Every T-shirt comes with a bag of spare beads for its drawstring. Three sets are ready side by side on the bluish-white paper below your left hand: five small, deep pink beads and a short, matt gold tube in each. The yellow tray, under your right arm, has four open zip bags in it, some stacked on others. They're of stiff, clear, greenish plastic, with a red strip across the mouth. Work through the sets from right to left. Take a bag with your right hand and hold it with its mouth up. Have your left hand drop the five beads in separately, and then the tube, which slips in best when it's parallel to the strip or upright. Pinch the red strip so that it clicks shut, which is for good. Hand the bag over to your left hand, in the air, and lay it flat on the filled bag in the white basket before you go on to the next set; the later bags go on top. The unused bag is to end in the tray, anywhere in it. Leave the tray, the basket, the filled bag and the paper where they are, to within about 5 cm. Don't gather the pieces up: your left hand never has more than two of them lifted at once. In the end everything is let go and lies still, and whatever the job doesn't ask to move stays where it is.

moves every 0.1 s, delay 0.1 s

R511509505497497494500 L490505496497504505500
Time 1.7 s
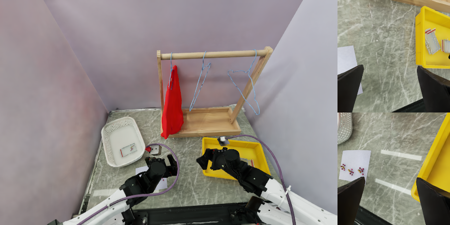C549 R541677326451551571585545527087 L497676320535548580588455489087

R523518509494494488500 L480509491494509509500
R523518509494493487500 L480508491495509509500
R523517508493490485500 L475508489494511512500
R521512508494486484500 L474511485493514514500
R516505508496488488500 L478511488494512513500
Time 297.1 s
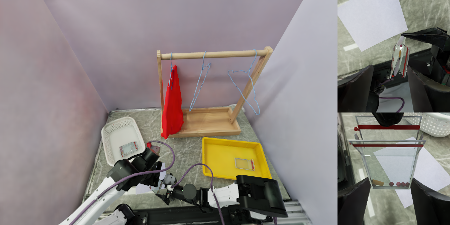C549 R481696296407520532533500594066 L474673301517592535596491475055

L510511490487511490500
L512512487492511493500
L510512490494508494500
L509511494496506494500
L509510496497504494500
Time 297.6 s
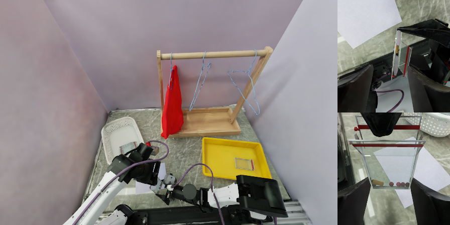C549 R481696296407520532533500594066 L475677299526594522594481471055

L508507498498504495500
L507504498499503495500
R499497500 L507502498499503495500
R499497500 L506502497499503496500
R499497500 L506502497499503496500
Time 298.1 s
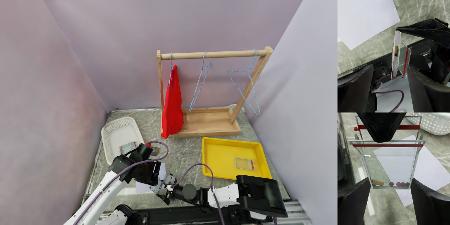C549 R481697296408521532533500594066 L475678299528594520593479471055

R499497500 L506502497499503497500
R499497500 L505502497499502497500
R499497500 L503501498
L502499499
R501502500 L501498499
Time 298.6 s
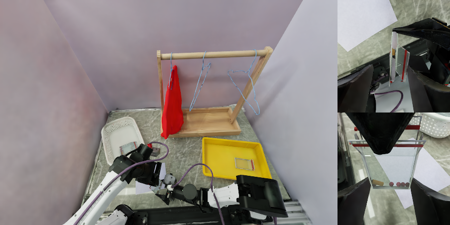C549 R480696296407519532533500594066 L477679299531593519592476469055

R501502500
R501502500
R501502500
R501502500
R501502500
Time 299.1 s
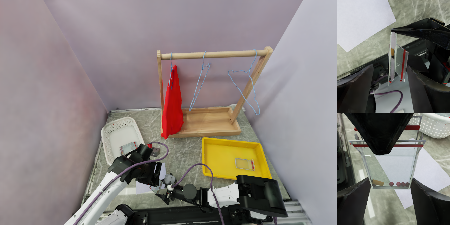C549 R480696296407519532533500594066 L477679298532593519592475469055

R501502500
R501502500
R501502500
R501502500
hold
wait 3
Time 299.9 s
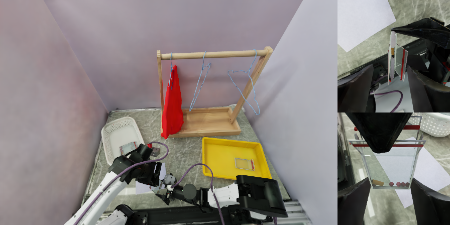C549 R481696296407520532533500594066 L477679298532593519592475469055

hold
L500500501500500500460
L500500501500500500460
L500500500500500500460
L500500500500500500483
L500500501500500500490
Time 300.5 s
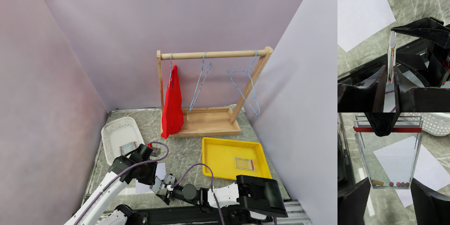C549 R481697296408520532533500594066 L477679298532593519592475469007

R500498500
hold
hold
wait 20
L499499500500500500540
L499498500500500500540
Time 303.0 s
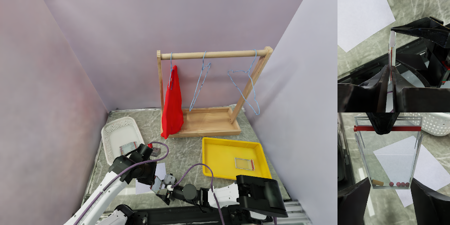C549 R481697296407520532533500594066 L477679298532593519592475468007

L493486503502501500540
R500502500 L487473506504503499540
R501505500 L484467507505504499540
R501505500 L477475508509509498526
R501505500 L473486507511514497505
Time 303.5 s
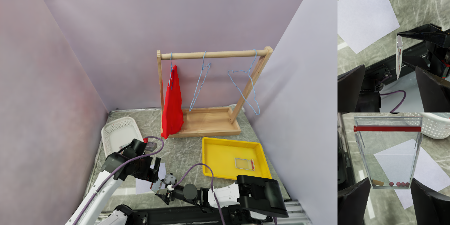C549 R480695296407518532533500594066 L473670304532591527592477467083

R501505500 L471493508514517495500
R501505500 L474492510517520492500
R506500504500498500490 L485495508518524490500
R512496507501496501490 L495498508518526489500
R518492509501494503490 L510500507519527487500
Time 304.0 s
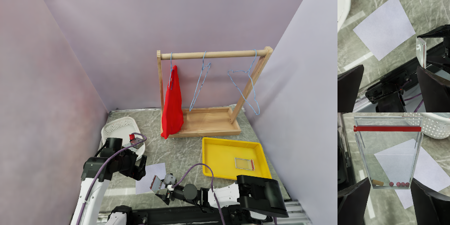C549 R481695296407519531532500595066 L458666309538584539587482454086

R519485511502493505490 L519498508521526485500
R517480509503491507490 L530497506522525483500
R514479506504489508490 L535496505522524482500
R515479505504489508490 L542496504521523481500
R515480504504489508490 L546496503520522480500
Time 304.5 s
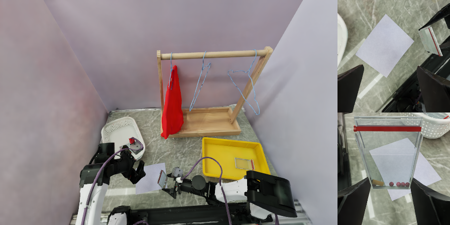C549 R489692302405515526527501596066 L462667311557569544571485431086

R515480504504489508490 L549496502518522479500
R515479504504488508490 L550494501518522478500
R515480504503488508490 L549493501516521477500
R516481503503488508490 L548492500515521476500
R516481502503488508490 L548491499514521476500
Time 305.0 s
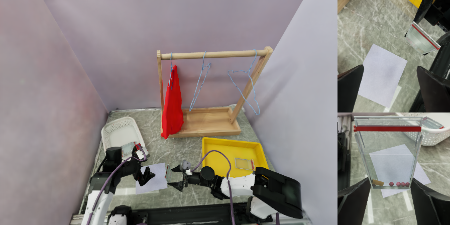C549 R496687307402508518518502598066 L476669313577548542552490415086

R517482501503488507490 L547490498513521475500
R517482501502488507490 L546488496512521475500
R516483500501488507490 L542487495511521476500
R511488497500490506490 L533486495509517480500
R510490496500490505490 L527487494508517481500
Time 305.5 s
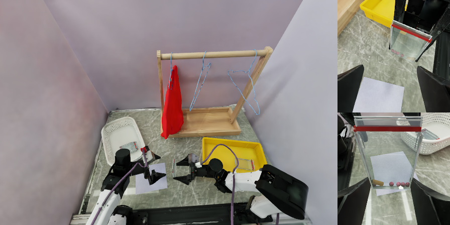C549 R502681311400499509509500600066 L490670314593523530532493405086

R510491497500491504490 L523487492507516483500
R511492500499492504490 L522489489507516484500
R509495500499494502490 L517489487505514488500
R507496498499495502490 L513490486505513489500
R505497498499495502490 L511490486504512490500
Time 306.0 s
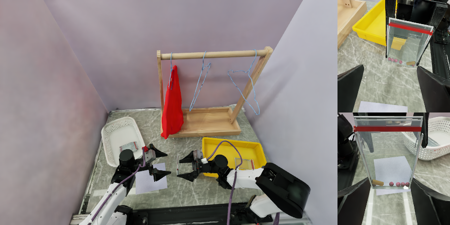C549 R506677312400494502502500600066 L496668316598506519520495402086

R506496500499495502490 L510495486503512490500
R507496502499496502490 L510497485502512491500
R507497503498496502490 L510496484503512491500
R505499502498496501490 L508494484503510492500
R503501501498497501490 L506494484503508494500
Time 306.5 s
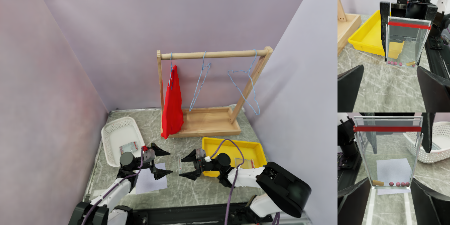C549 R509675313400491497497499600066 L499668317599495511511497401086

R500503500497498500490 L503494484502506496500
R499504501 L503496484501506498500
R499506502497499499490 L503501485498505499500
R499506502 L503504486497505500500
R499505503 L502505489496503501500
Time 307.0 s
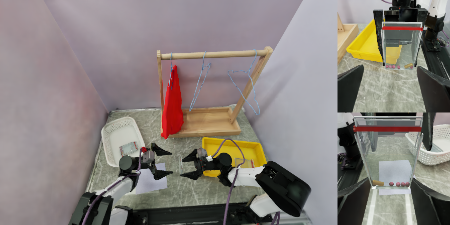C549 R509674312401490495495499600066 L500665315599490506506501400086

R499502502 L501504493497502501500
R499499502 L500503497
R499498502
R499498502
R499498502
